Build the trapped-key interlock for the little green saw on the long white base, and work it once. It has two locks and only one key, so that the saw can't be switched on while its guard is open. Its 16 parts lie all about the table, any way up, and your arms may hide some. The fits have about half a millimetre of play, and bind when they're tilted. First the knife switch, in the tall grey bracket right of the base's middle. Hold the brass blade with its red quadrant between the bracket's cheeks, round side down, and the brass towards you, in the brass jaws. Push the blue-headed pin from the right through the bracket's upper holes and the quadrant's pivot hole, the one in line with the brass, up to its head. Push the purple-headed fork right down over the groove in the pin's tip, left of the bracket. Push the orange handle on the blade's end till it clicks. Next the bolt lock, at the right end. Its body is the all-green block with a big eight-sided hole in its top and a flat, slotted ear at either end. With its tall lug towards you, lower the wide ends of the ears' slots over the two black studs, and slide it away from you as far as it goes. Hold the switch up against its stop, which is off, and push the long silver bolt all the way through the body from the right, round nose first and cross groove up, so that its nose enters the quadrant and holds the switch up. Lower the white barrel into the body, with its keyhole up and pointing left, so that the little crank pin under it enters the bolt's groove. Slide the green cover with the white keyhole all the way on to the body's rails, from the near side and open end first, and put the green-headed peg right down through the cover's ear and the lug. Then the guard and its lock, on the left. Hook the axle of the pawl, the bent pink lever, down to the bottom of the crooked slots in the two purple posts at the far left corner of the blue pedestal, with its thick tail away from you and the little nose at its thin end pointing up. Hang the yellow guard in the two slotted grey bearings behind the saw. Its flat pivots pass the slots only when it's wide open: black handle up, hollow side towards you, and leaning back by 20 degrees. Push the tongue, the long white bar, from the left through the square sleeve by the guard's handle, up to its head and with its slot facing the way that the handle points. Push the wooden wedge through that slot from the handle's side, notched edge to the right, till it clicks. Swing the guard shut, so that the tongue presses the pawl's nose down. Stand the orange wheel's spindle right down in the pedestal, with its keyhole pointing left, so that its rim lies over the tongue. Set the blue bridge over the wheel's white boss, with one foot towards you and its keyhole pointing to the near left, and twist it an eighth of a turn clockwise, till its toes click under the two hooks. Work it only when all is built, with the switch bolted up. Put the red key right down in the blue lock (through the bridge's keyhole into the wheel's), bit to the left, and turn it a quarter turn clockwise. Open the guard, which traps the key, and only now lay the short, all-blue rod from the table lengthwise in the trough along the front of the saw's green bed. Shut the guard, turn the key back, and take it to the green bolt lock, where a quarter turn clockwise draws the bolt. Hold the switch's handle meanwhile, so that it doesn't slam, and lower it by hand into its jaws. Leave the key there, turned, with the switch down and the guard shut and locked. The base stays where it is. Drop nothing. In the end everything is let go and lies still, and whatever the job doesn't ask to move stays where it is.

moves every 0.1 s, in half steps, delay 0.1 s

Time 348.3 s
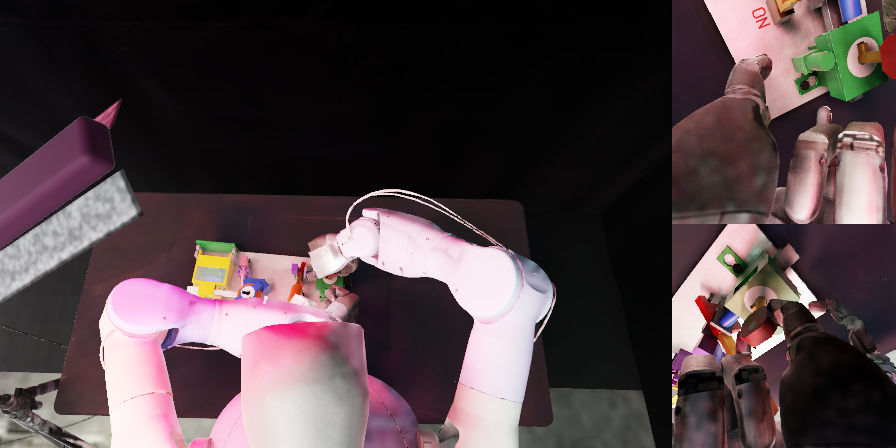C566 R498775338500599517600501496030e564675298 L496784321464573558591513540066e417703293

R500502500502498501490
R501506498
R501506498503500499490
R502506501
R502508501
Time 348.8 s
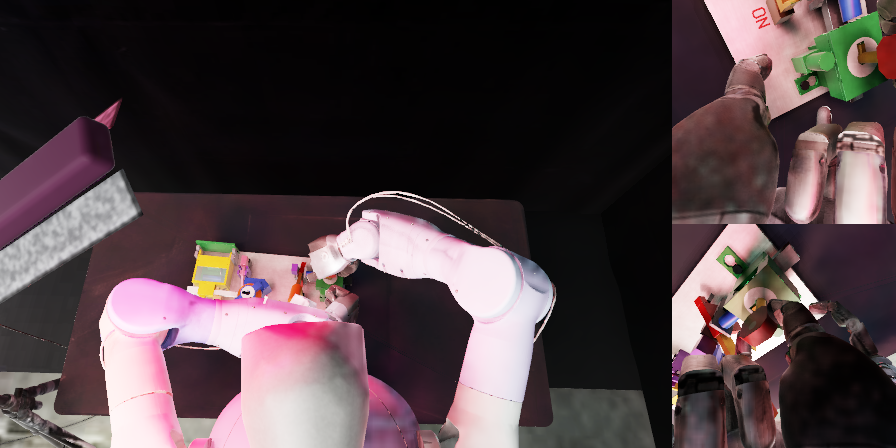C566 R498776338500598518600501496030e564675298 L496784321464573558591513540066e417703293

R500508500e484492501
R500508500e481490501
R500506500
R500506500
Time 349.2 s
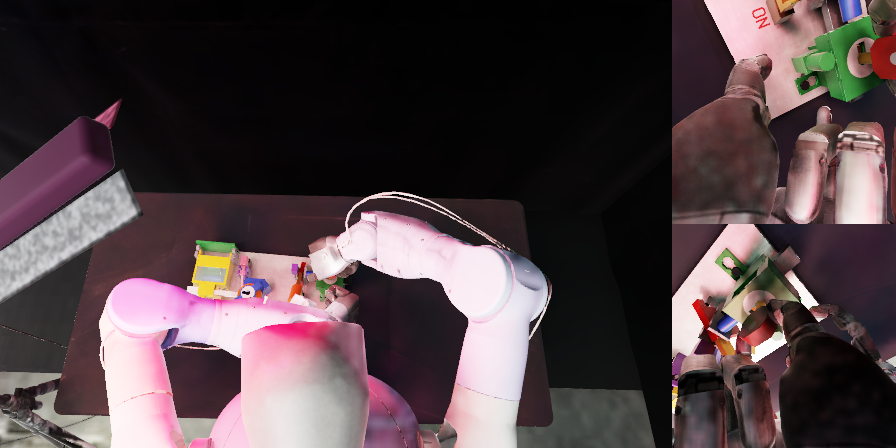C566 R499777338500598518600501496030e562674298 L496784321464573558591513540066e417703293

hold
hold
R500500500
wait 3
L497476462480514499494
L494452426460528495494
